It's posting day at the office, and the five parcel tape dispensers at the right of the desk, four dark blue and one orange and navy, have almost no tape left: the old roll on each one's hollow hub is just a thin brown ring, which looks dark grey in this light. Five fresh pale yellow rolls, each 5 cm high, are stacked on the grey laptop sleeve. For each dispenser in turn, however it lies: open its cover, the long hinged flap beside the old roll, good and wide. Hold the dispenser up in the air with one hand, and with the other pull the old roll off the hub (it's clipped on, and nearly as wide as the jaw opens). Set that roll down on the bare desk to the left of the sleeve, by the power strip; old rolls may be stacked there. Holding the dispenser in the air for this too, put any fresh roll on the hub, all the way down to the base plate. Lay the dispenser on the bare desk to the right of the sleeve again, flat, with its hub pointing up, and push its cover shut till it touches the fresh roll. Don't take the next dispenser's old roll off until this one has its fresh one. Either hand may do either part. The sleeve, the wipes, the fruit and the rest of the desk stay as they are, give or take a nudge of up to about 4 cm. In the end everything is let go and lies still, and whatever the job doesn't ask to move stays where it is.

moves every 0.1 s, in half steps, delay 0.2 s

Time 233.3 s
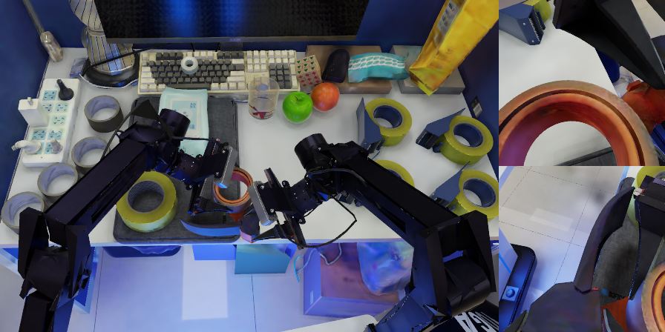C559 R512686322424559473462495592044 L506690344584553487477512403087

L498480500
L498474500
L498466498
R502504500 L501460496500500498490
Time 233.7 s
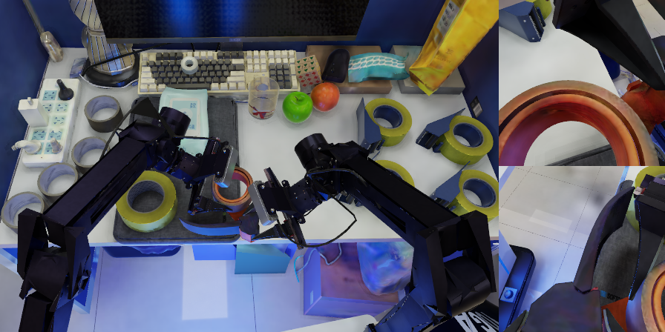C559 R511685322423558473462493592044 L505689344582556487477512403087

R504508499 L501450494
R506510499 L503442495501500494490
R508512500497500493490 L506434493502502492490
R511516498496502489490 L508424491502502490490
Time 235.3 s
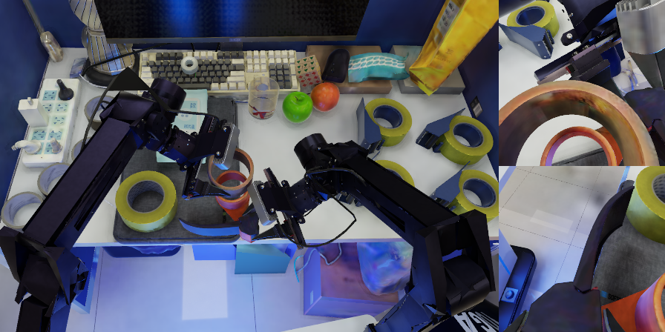C559 R511686322424559472462494592044 L504669343581558490478513403087

L502494500
L502494500
hold
hold
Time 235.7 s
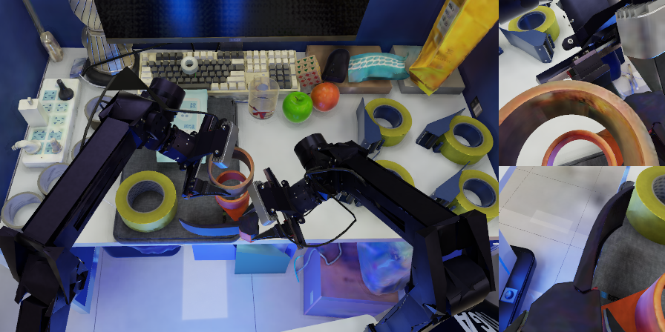C559 R511686322424558472462494592044 L504668343581557490478514403087

hold
hold
L487502502498492500490
L476506505498484500490
R496494501496504499490 L461504512498470498490
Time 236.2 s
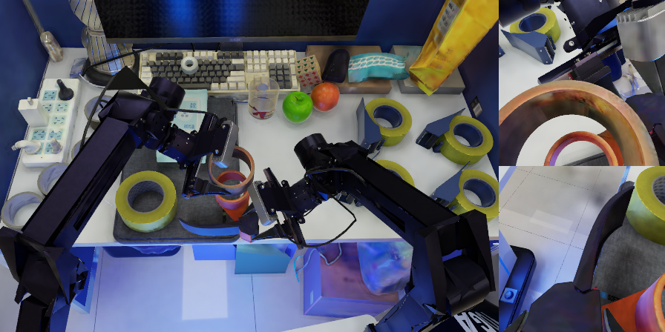C559 R511686322424558472462494592044 L504668342581557490478513403087

R491490502490506498490 L447502520498458498490
R489484504488508498490 L436500522500454500490
R487484502486508497490 L429498520500452500490
R488486500486510497490 L424496513498456500490
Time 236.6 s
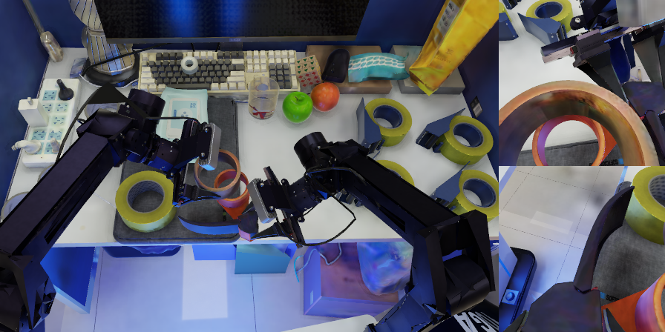C559 R510684323423558472464496593044 L495669343583556505499510401087

R489488502488510498490 L423496509498458500490
R493492503492506498490 L422496505498462502490
R495492503 L422496505498464502490
R498496502 L420498500498466502490
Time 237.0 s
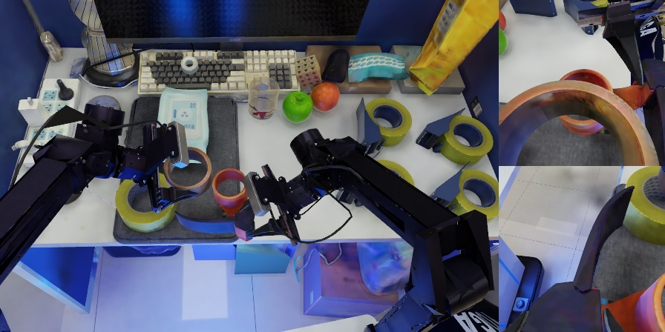C559 R509682323423557472468504595044 L481668343580555524524507403087

L421502498498466502490
L419506498500468502490
L419508498500468502490
L421512496497468504490
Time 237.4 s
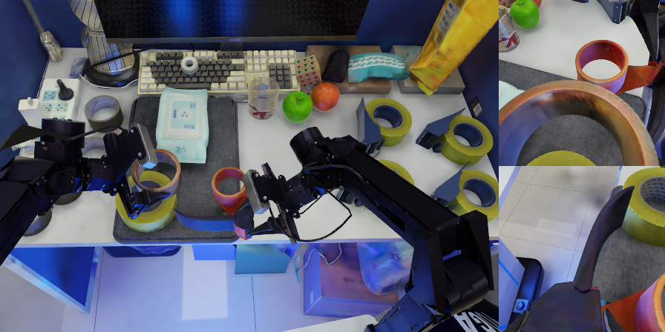C559 R508682323423557472469504595044 L466668341574555538542505409087

L421516496497468504490
L421524496498466502490
L421530498498466502490
L426536501498466502490
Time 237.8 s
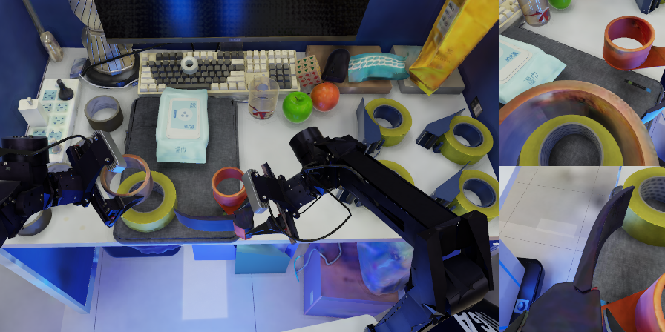C559 R508682323423557472469504595044 L452670339566556549558503419087

L428540502500464502490
L432548505498464502490
L433550507499462504490
L439556510497462504490
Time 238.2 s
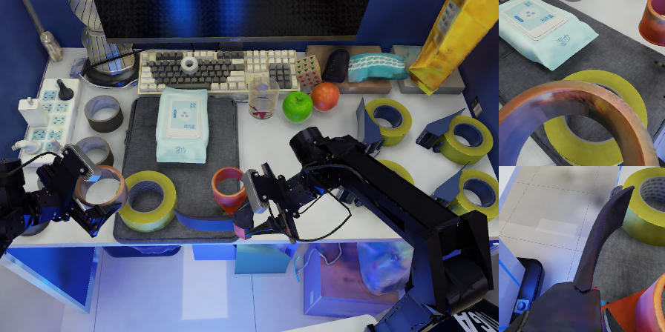C559 R508682323423557472469504595044 L440678337556557560573500432087

L443558511500462502490
L446562514500462502490
L450568516498462502490
L454568517498462502490
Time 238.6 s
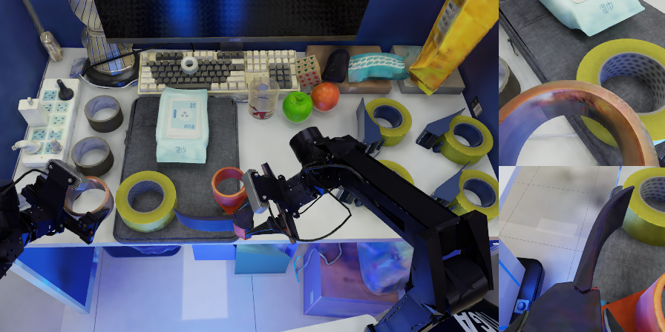C559 R508682323423557472469504595044 L431689337543559569586498448087

L454568517500462502490
L462566515501470504490
L469562514501476504490
L479546512504486503490
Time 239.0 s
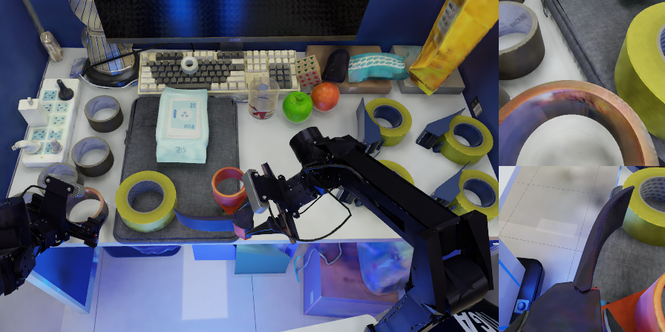C559 R508682323423557472469504595044 L425703339529561573594497465087

L486532509504490503490
L489514506504494503490
L489506504501494504490
L489502504501494504514
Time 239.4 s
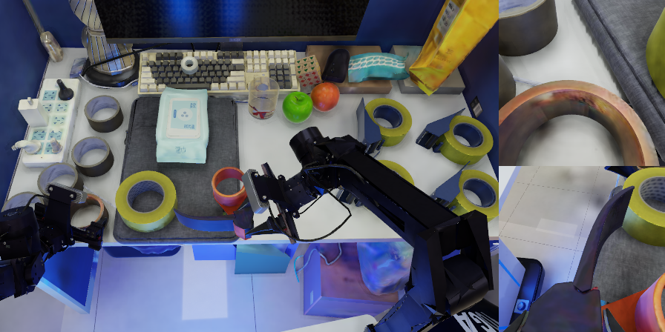C559 R508682323423557472469504595044 L424710340526561575595497469087

L489502504501494504500
L489502504501494504500
L489502504501494504500
L494504501
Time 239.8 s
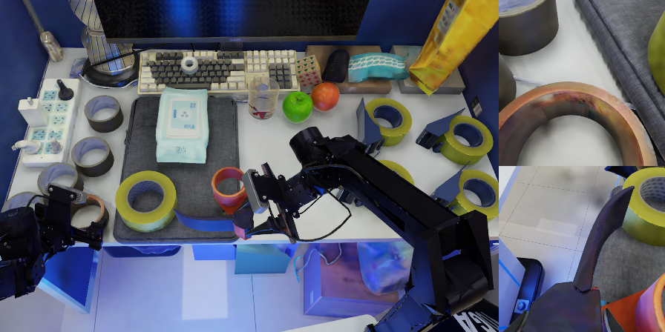C559 R508682323423557472469504595044 L423710340525561575595497470087

L492486488
L492468478
L491450472
L492446468
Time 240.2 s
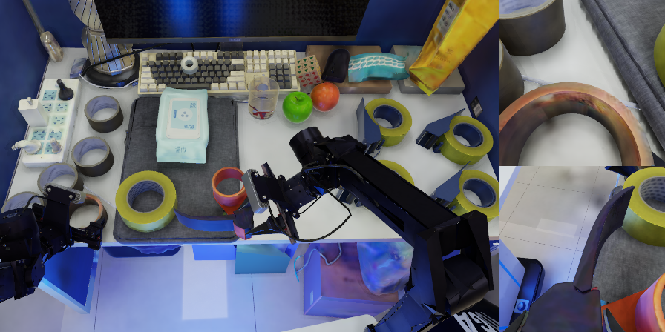C559 R508682323423557472469504595044 L422707339523560577596499472087

L511448474494508501500
L528450481489512502500
L547456491487518504500
L556464497485520505500
